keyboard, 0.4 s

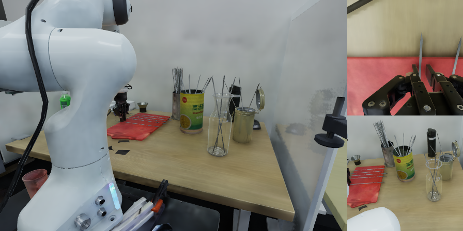R -305 355 1025, 1 100 -1, 35 0 94, 20. Camera 386, 0 31 95, 100 0 0

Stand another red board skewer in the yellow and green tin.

> f3 s1 x1
